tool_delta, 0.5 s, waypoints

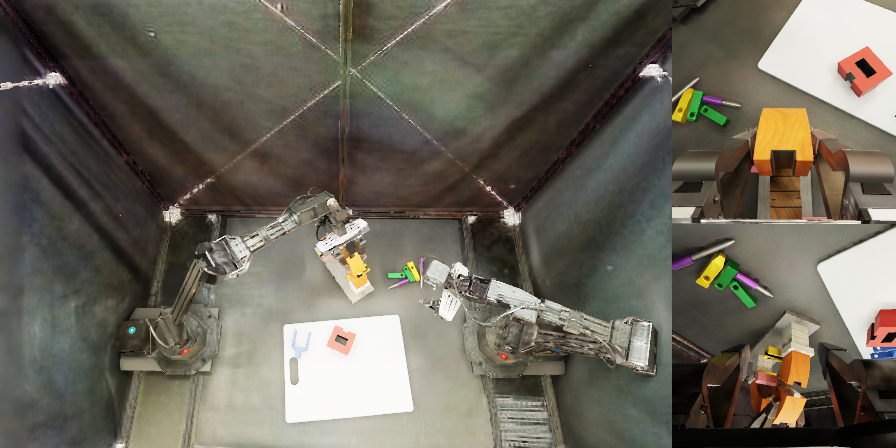R 252 1071 314, -52 82 25, -43 0 -90, 56. L 53 1084 402, 32 81 -48, -83 0 -56, 40. Camera 1247, 0 90 44, 100 0 0

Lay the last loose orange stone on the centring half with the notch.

R500500500500500500501 L495500506501500500460
